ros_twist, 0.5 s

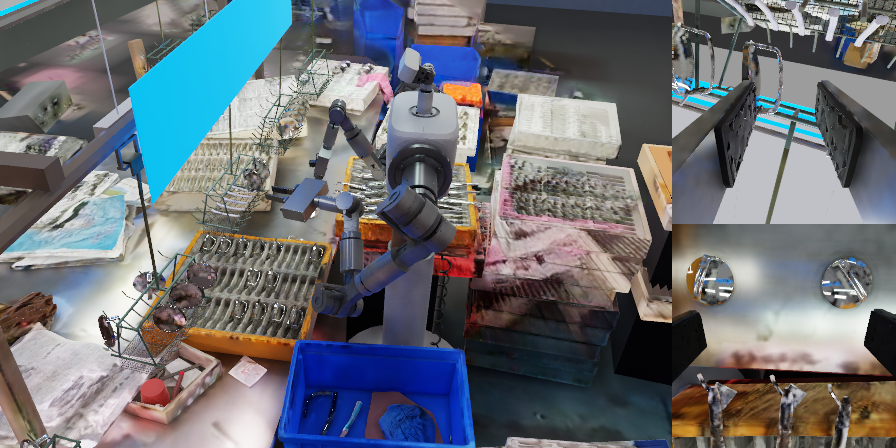R 392 -421 299, 25 1 -97, -1 -100 -2, 94. L 478 -38 483, 93 -35 -10, 33 93 -18, 33. Camera 36 1616 1520, 11 -82 -56, -99 -14 0

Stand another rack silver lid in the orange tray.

right_twist: {linear: {x: 0.000, y: 0.000, z: 0.000}, angular: {x: 0.00, y: 0.00, z: 0.00}}
right_gripper: {position: 0.094}
left_twist: {linear: {x: 0.000, y: -0.031, z: 0.013}, angular: {x: 0.10, y: -0.09, z: -0.10}}
left_gripper: {position: 0.034}
